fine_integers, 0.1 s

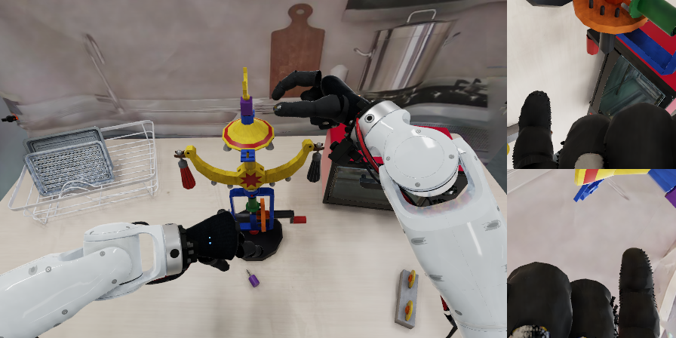R 505 -47 429, -1 100 3, -100 -2 8, 31, tips -9 -134 194, -1 -177 190, -4 -127 90, 6 -125 86, 10 -127 69. L 367 40 165, 20 -12 -97, 45 -87 20, 44, tips -36 131 191, -29 182 186, -11 134 94, -1 132 80, 10 126 67. Camera 95 -10 697, 69 2 -72, 0 -100 -3
50496,-4651,42887,-11590,12425,12963,3084,-938,-13367,19394,-124,-17703,18969,-374,-12697,9028,642,-12533,8587,1033,-12659,6943,36674,3981,16518,28793,7158,2444,4405,-3629,13095,19139,-2889,18199,18624,-1099,13397,9444,-128,13172,7958,991,12555,6700

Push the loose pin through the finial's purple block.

50496,-4651,42887,-11597,12403,12960,3267,-912,-13381,19387,-105,-17675,18955,-384,-12699,9018,633,-12535,8578,1033,-12659,6943,36246,3873,13207,28955,7445,2227,4290,-3629,13093,19139,-2890,18200,18624,-1100,13397,9442,-143,13181,7939,990,12556,6698
